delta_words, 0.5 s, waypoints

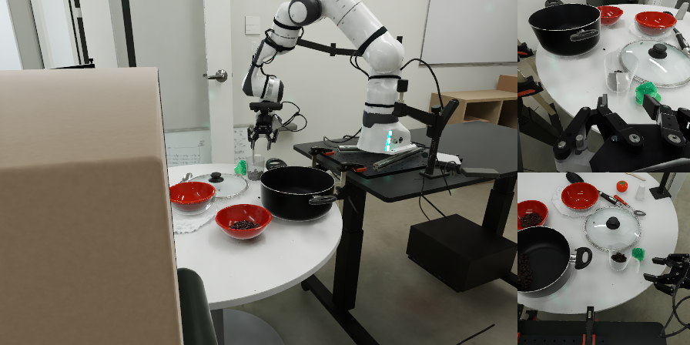R 8 451 1466, -12 55 -83, -99 1 14, 59. Camera 552, 0 36 93, 100 0 0

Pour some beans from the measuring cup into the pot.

R left 6 up 4 tipnear 2 cw 1 tipleft 1 close 1
